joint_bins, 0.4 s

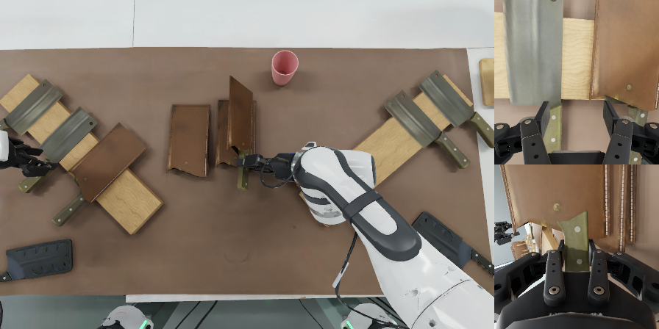R joints 13 16 14 -121 85 140 -28, 529 3 86, 12 83 -54, -17 -52 -84, 34. L joints -30 7 45 -117 -17 119 67, 544 556 114, 2 -15 -99, -65 -76 10, 63. Camera 436 -8 860, 12 0 -99, -1 -100 0

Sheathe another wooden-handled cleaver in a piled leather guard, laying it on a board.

128 123 129 121 159 130 84 0 136 125 136 123 133 137 153 183
